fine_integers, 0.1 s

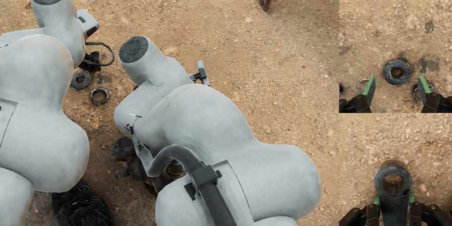R 626 11 12, 13 -28 -95, -90 -43 0, 44. L 675 304 37, 4 2 -100, 17 -99 -1, 77. Camera 52 -56 1105, 46 8 -89, 17 -99 0
62559,1124,1225,24880,-15791,3985,4448,67473,30379,3706,-31180,-2643,-707,7681

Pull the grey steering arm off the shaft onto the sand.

62562,1125,1225,24880,-15792,3986,7186,67466,30344,3686,-31187,-2639,-702,7650
